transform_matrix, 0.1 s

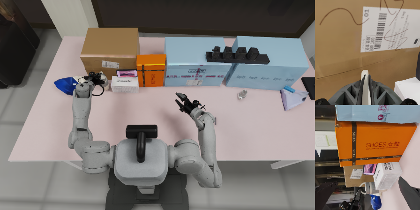R 453 -205 222, 78 60 -19, -15 -12 -98, 82. L 680 351 184, 90 -20 -39, -25 -96 -9, 7. Camera -189 -46 1276, 48 -2 -88, -1 -100 2
right matrix: 0.614 -0.147 0.775 0.453 -0.789 -0.116 0.603 -0.205 0.002 -0.982 -0.187 0.222; gripper: 0.082
left matrix: 0.362 -0.249 0.898 0.680 -0.177 -0.964 -0.196 0.351 0.915 -0.089 -0.393 0.184; gripper: 0.007

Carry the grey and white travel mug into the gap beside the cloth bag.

right matrix: 0.613 -0.146 0.776 0.453 -0.790 -0.115 0.602 -0.205 0.002 -0.983 -0.186 0.222
left matrix: 0.366 -0.251 0.896 0.680 -0.181 -0.964 -0.196 0.351 0.913 -0.090 -0.398 0.181; gripper: 0.000
